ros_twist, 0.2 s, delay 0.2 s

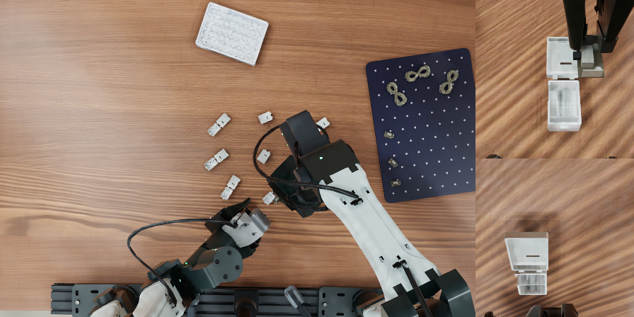R 221 -65 47, -32 29 -90, -70 -71 2, 10. L 187 -10 24, 56 -57 -60, -72 -70 0, 34. Camera 294 17 894, 0 1 -100, 2 -100 -1

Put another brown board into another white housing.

right_twist: {linear: {x: 0.000, y: 0.000, z: 0.000}, angular: {x: 0.00, y: 0.01, z: 0.00}}
right_gripper: {position: 0.006}
left_twist: {linear: {x: -0.002, y: 0.002, z: 0.000}, angular: {x: 0.04, y: -0.02, z: -0.02}}
left_gripper: {position: 0.033}
